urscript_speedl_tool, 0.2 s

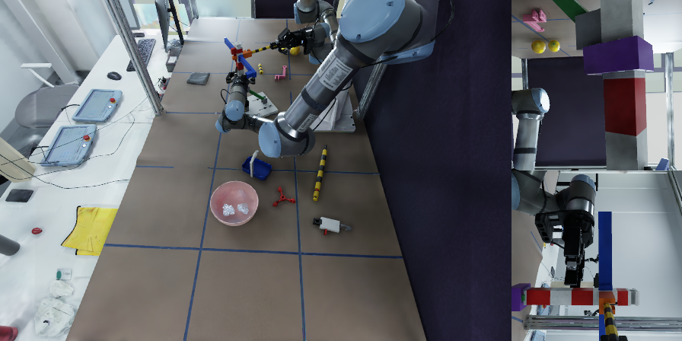R 77 667 1227, -88 1 -47, 0 -100 -2, 12. L -75 730 1125, 8 0 100, -100 1 8, 57. Camera 1016, -1 82 58, 100 2 0

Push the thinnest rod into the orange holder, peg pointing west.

speedl(in_tool([0.003, 0.000, 0.010, 0.03, 0.00, 0.01]), a=5) # right
rq_move(255) # right
speedl(in_tool([0.000, 0.000, 0.000, 0.00, 0.00, 0.00]), a=5) # left
rq_move(89) # left
